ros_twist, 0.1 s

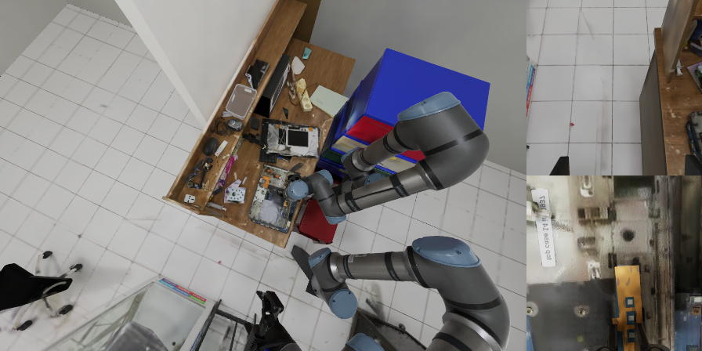R 362 -75 49, 0 1 -100, -100 -5 0, 16. L 375 331 440, 50 1 -86, 0 -100 -1, 88. Camera 459 65 1020, 8 -20 -98, -92 -39 1

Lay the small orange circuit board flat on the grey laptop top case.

right_twist: {linear: {x: -0.001, y: -0.001, z: -0.015}, angular: {x: 0.00, y: 0.00, z: 0.00}}
right_gripper: {position: 0.000}
left_twist: {linear: {x: 0.000, y: 0.000, z: 0.000}, angular: {x: 0.00, y: 0.00, z: 0.00}}
left_gripper: {position: 0.088}
